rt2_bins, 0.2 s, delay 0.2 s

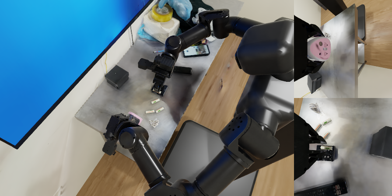R 439 -7 50, 5 10 -99, 11 -99 -10, 21. L 443 260 90, -1 -51 -86, 100 0 -1, 77. Camera 174 574 1059, 25 -43 -87, -87 -50 0

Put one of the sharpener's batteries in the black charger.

0 123 142 128 121 126 197 192 128 128 128 128 128 128 106
